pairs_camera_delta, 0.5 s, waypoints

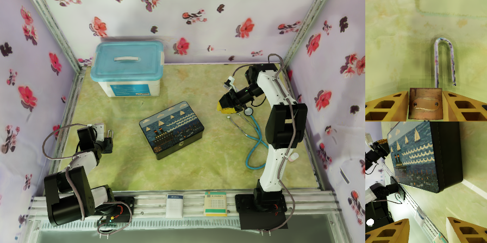R 161 -48 932, -77 47 43, 58 22 79, 34. L -357 94 1027, -6 -15 99, 100 -9 5, 29. Camera 960, 0 -49 -87

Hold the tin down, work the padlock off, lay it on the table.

R: rotation rx=+0.1 ry=+0.1 rz=+0.1 grip=-1 | L: position x=+4 y=+3 z=+4 rotation rx=-1.0 ry=+1.4 rz=+1.5 grip=-29
